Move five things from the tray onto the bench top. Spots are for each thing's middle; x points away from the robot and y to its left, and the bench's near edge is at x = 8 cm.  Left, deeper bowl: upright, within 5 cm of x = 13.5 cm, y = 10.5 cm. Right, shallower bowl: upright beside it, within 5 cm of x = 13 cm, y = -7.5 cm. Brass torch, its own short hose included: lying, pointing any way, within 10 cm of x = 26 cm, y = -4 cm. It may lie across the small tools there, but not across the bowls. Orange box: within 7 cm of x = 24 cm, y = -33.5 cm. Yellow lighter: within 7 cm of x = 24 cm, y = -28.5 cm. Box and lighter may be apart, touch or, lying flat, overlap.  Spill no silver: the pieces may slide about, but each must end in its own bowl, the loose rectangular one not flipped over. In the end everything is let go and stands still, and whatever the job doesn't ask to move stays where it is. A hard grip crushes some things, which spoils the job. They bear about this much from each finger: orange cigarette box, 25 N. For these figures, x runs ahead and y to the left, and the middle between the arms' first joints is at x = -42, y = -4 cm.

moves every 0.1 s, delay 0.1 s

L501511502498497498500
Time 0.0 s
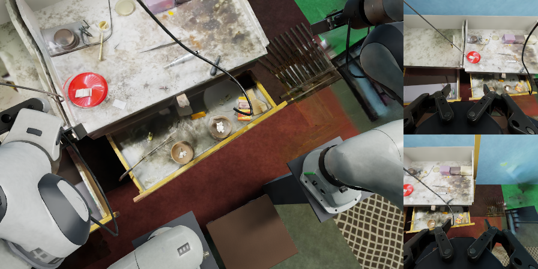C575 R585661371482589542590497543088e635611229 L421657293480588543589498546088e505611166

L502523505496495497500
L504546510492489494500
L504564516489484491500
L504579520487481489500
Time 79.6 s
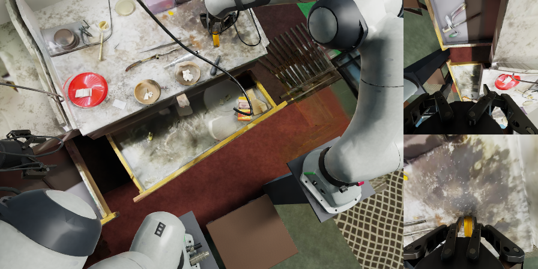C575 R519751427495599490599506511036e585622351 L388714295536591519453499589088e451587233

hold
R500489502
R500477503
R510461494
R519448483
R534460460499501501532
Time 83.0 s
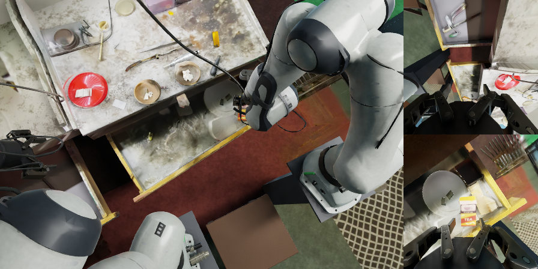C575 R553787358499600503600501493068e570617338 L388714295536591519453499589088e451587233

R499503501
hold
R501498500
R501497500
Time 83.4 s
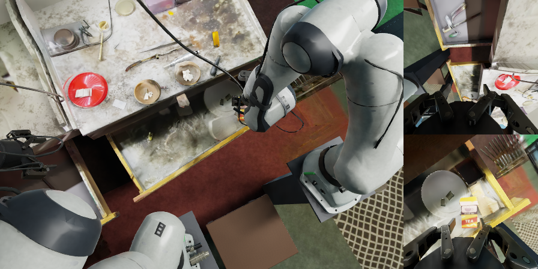C575 R552788358499600504600501493068e569619338 L388714295536591519453499589088e451587233

R501497500
R500497499
R500497499
R500497499
R500497499
R500497499
R500497499
R500497499
R500497499
R500497499
R501497499
R501498498
R502499497
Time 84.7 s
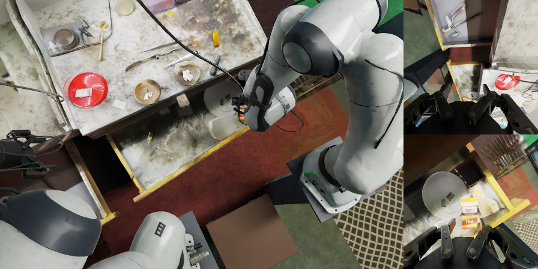C575 R552788359499600504600501493068e569618338 L388714295536591519453499589088e451587233

R502499497
R502499498
hold
hold
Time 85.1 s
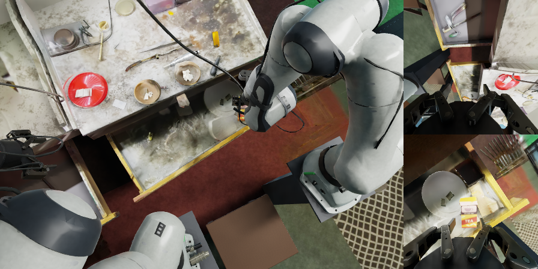C575 R552788358499600504600501493068e569618338 L388714295536591519453499589088e451587233

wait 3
R500510500499501501500
R500519501
R500529502500501502500
R500539503500502503500
R498542505501501503500
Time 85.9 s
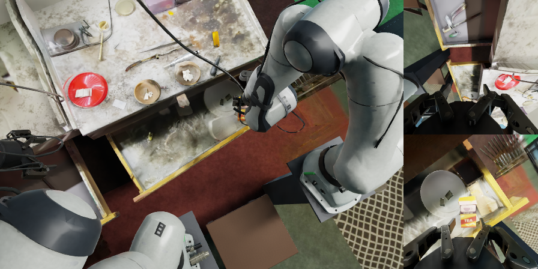C575 R553789358499600503600501492068e569619339 L388714295536591519453499589088e451587233

R496542506
R495537506
R493531506
R493523506
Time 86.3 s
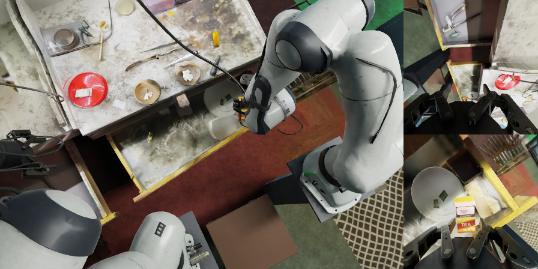C575 R554796358498600503599502490068e568626343 L388714295536591519453499589088e451587233

R494518506
R495514506
R495513505
R496513505
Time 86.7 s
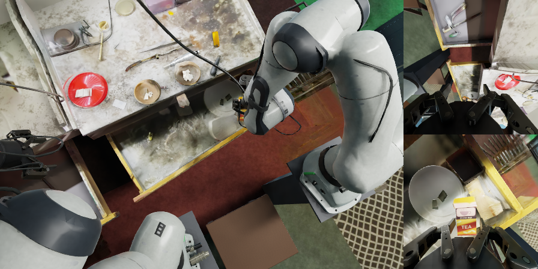C575 R553798358498600503599502490068e567629344 L388714295536591519453499589088e451587233

R496513504
R497513503
R498511502
R499507501
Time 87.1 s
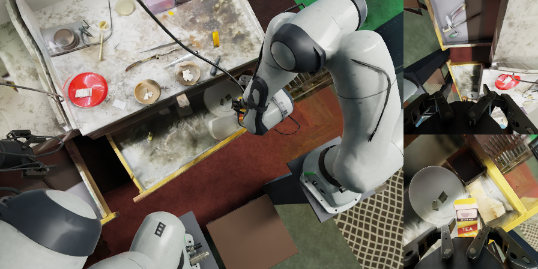C575 R552800359497600504599503490068e567631345 L388714295536591519453499589088e451587233

R499503501
hold
R499496500
R500495500
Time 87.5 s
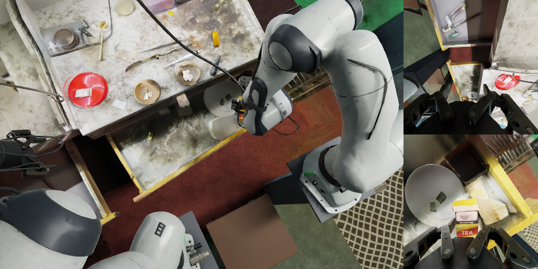C575 R552802359496600504600504491068e566634347 L388714295536591519453499589088e451587233

R500496499
R501496499
R501496499
R501496499
R501496499
R501496499
R501496499
R502497498
R502497497
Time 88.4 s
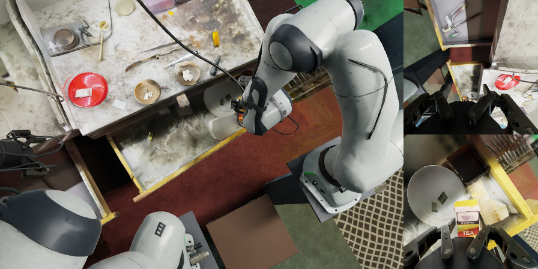C575 R552802360496600505600504491068e566633347 L388714295536591519453499589088e451587233

R502498497
R502499498
hold
hold
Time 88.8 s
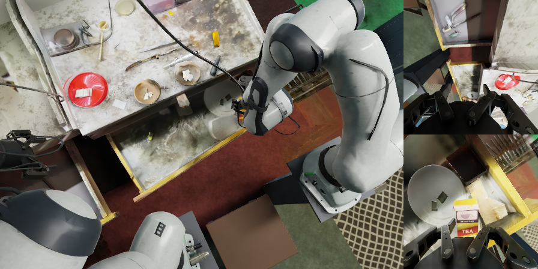C575 R552801359496600504600504491068e567632346 L388714295536591519453499589088e451587233

hold
hold
R500501500500500499486
R500501501500500500486
R499500501500500500487
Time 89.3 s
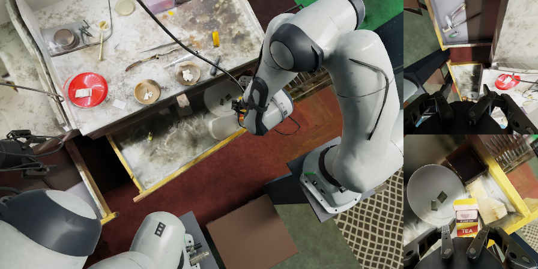C575 R552801359496600504600504491061e567632346 L388714295536591519453499589088e451587233

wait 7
R500494500
R500487500
R500476500
R501467499
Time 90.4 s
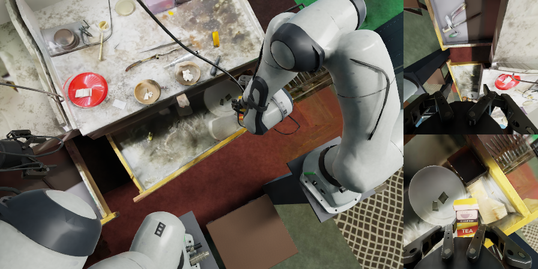C575 R552800360496600504600504491054e567631346 L388714295536591519453499589088e451587233

R502467497
R503470496
R504479495
R504488494
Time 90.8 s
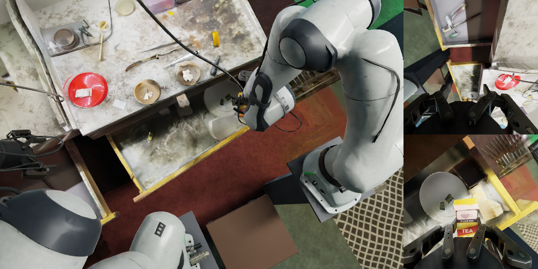C575 R551792361496600504600504491054e569623343 L388714295536591519453499589088e451587233

R503495494
R503499495
R502500496
R501500497
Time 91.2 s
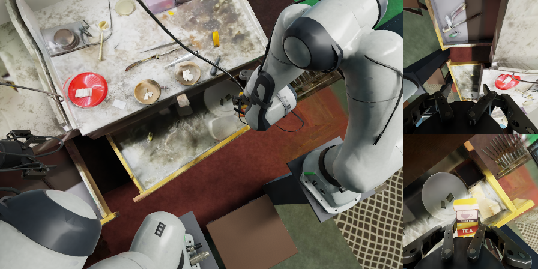C575 R552790360497600504600504491054e570621341 L388714295536591519453499589088e451587233

R501500498
hold
hold
hold
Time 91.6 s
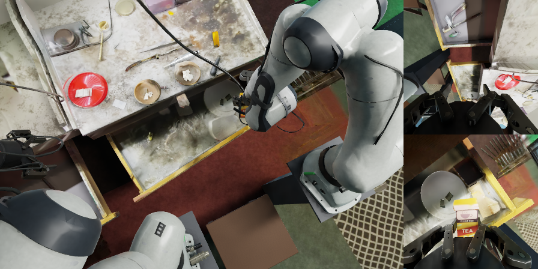C575 R552790359497600504600504492054e570621341 L388714295536591519453499589088e451587233

hold
hold
hold
hold
hold
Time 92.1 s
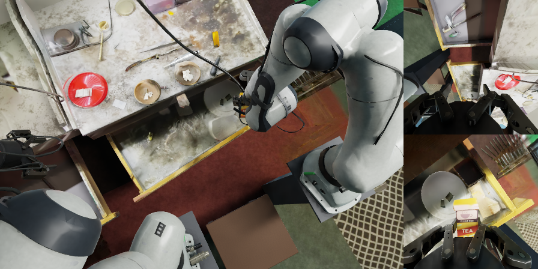C575 R552790359496600504600504492054e571621341 L388714295536591519453499589088e451587233

R508493504500498499500
R516485508500495499500
R532467516499489499500
R546451522499484498500
R547431522498482497500
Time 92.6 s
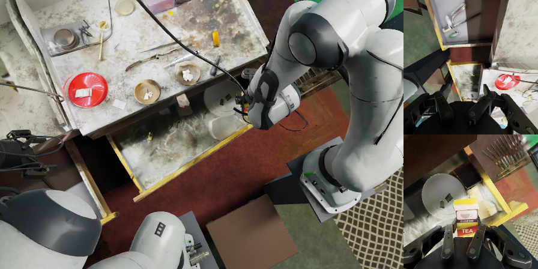C575 R556787362496600504600504497054e575617341 L388714295536591519453499589088e451587233

R543415520498482497500
R527404512498482497500
R514397506499483498500
R501402515500483498500
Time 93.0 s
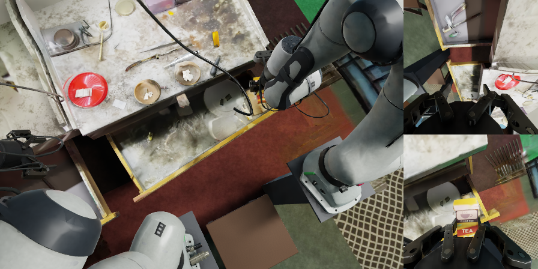C575 R567766369497600501599503513054e593599330 L388714295536591519453499589088e451587233

R495409526500484497500
R483435547500486497500
R469459565500489498500
R458484580499491499500
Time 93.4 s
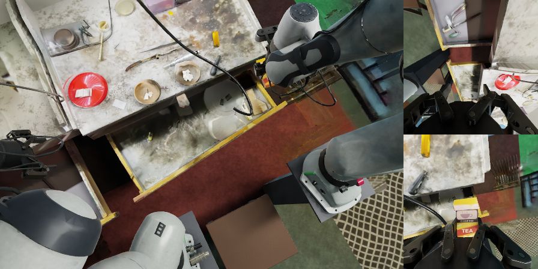C575 R566739376500600502596500528054e602587308 L388714295536591519453499589088e451587233

R454504588497492499500
R452517593496492499500
R452525596495493499500
R453528598496494499500
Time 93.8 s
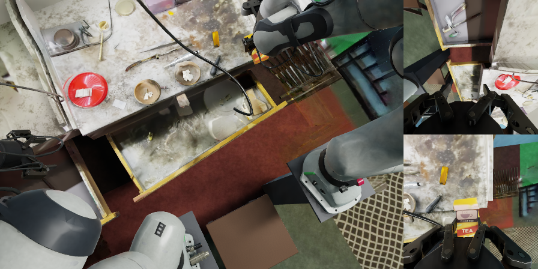C575 R554733397499600503593500536054e601590318 L388714295536591519453499589088e451587233

R454526598497494498500
R459527590498494497500
R464528582498494496500
R476536560499495496500
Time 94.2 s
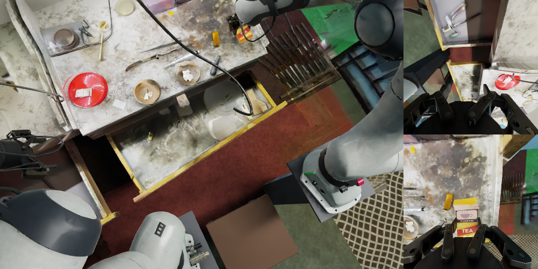C575 R542737421498600500592502540054e596603337 L388714295536591519453499589088e451587233

R487543542499496496500
R496542527500497496500
R501535518500498496500
R502525516501498496500
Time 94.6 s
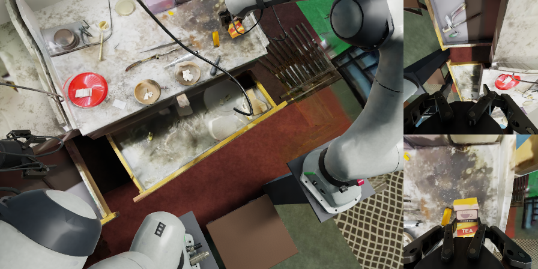C575 R537746430498600498591503542054e593613347 L388714295536591519453499589088e451587233

R501519516502498496500
R501516516503498496500
R501516516503499497500
R501515515502499497500
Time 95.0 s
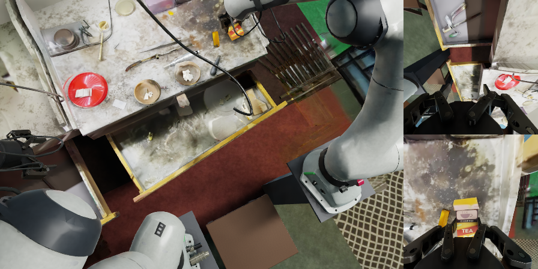C575 R537750430498600498590503543054e592616349 L388714295536591519453499589088e451587233

R502514515502499497500
R502513515502499497512
R502512515502499497512
R501511515502499497511
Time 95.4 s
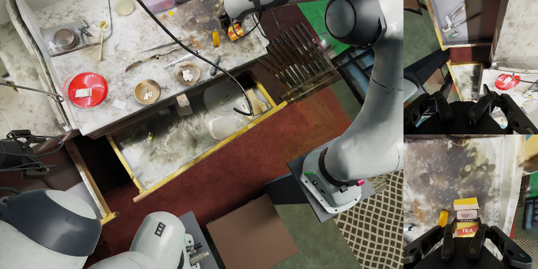C575 R537750430498600498590503543061e592616349 L388714295536591519453499589088e451587233

R501511514502499497500
R500510513502499497500
R499508510
R499503507
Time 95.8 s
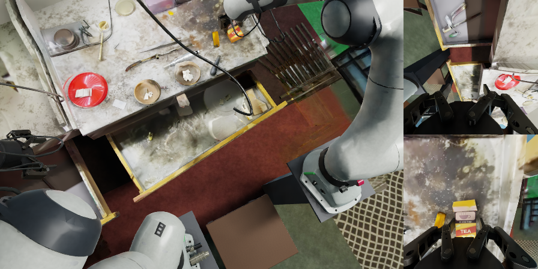C575 R537753432500600499590500544066e591618350 L388714295536591519453499589088e451587233

R499499504
R501496501
R502496499
R502497497
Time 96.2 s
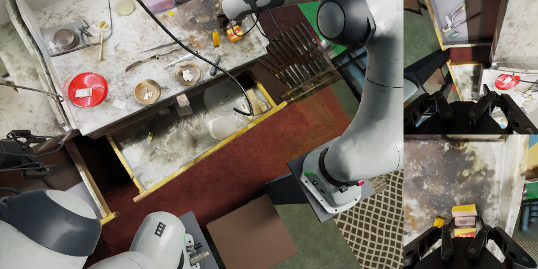C575 R536754434501600500590499544066e590620351 L388714295536591519453499589088e451587233

R502497496
R502497496
R502497496
R502497497
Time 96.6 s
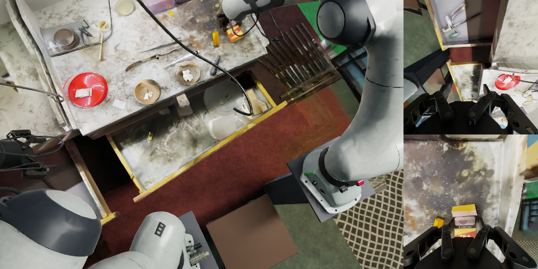C575 R537754434501600500590499543066e590620351 L388714295536591519453499589088e451587233

R502497497
R501497497
R501498497
R501499497
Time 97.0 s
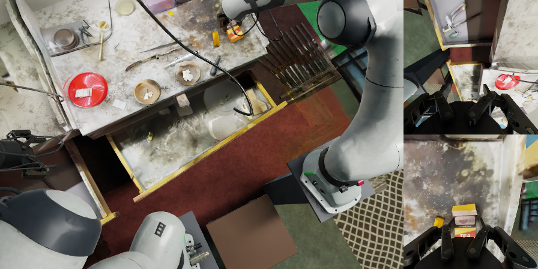C575 R537754434501600500590499543066e590620351 L388714295536591519453499589088e451587233

R501500497
R501500497
R501500498
hold
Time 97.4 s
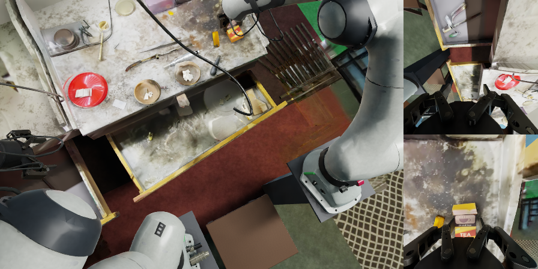C575 R537753434501600500590499544066e590620351 L388714295536591519453499589088e451587233

hold
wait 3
R499489501
R499478501
R505456497
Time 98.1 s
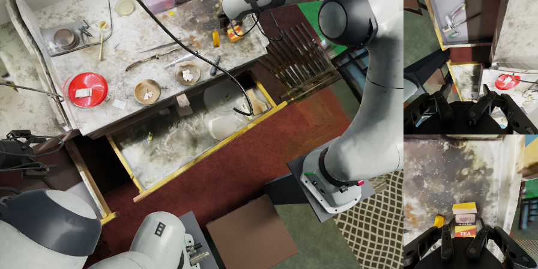C575 R537752434501600500590499544066e590618350 L388714295536591519453499589088e451587233

R512437490
R526431478498500501522
R537431468498500501522
R540443463497499502520
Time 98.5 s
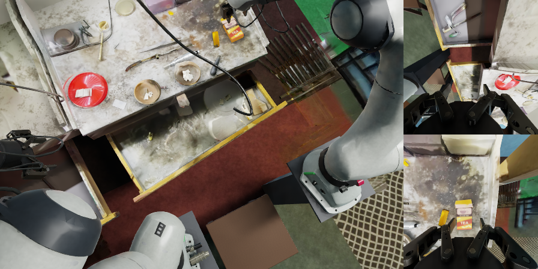C575 R541737433503600502590497543075e593610344 L388714295536591519453499589088e451587233

R539455463497498502507
R528470469497498502500
R518481476497498503500
R506491484497498503500
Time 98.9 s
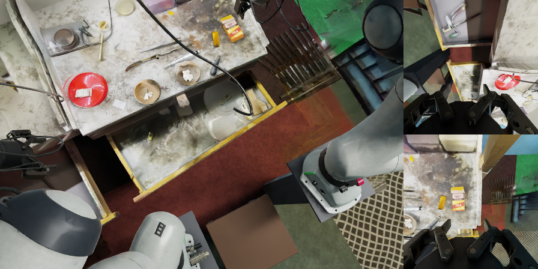C575 R553722425504600502591496541088e599598332 L388714295536591519453499589088e451587233

R499497491498497503500
R495499496498497503500
R493500498498497504500
R493499500498497504500
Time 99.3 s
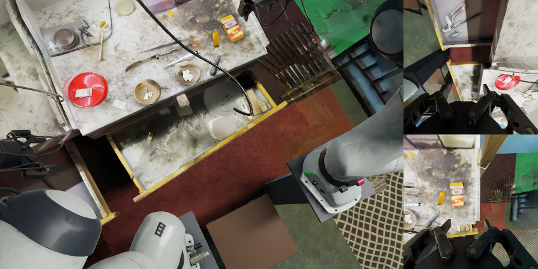C575 R555721422504600501591496541088e600596328 L388714295536591519453499589088e451587233

R494499500498498504500
R495499501499498503500
R496499502
R497499502
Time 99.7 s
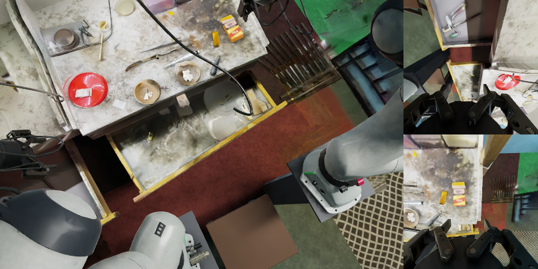C575 R554721422502600500590498543088e600596328 L388714295536591519453499589088e451587233

R498499503
R498499503
R499499503
R499499503
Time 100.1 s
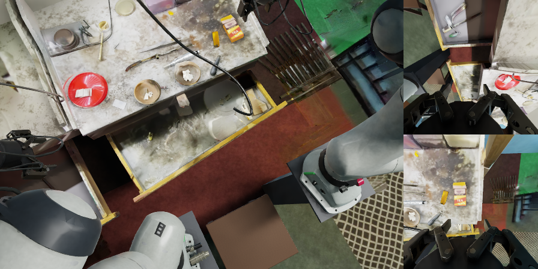C575 R554721422501600500590499544088e600595328 L388714295536591519453499589088e451587233

R499500502
hold
hold
hold
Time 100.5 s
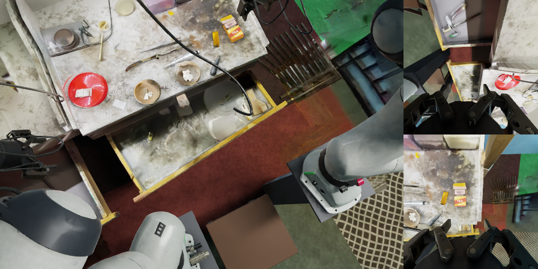C575 R554720422501600500590499544088e600595328 L388714295536591519453499589088e451587233

hold
hold
hold
hold
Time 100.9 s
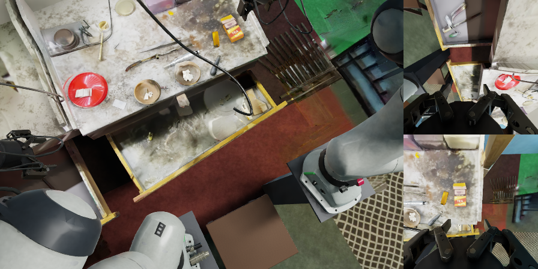C575 R554720422501600500590499544088e600595328 L388714295536591519453499589088e451587233

hold
hold
hold
hold
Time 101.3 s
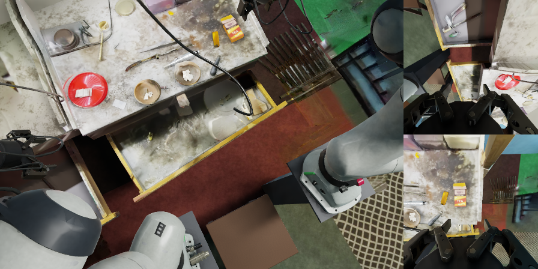C575 R554720422501600500590499544088e600596328 L388714295536591519453499589088e451587233

hold
hold
hold
hold
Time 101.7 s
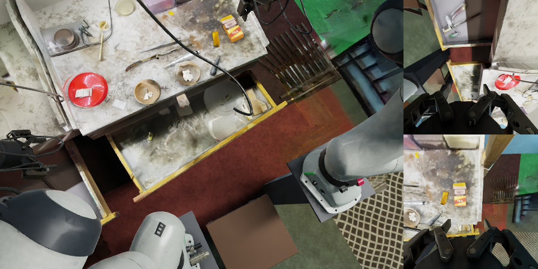C575 R554721422501600500590499544088e600596328 L388714295536591519453499589088e451587233

done
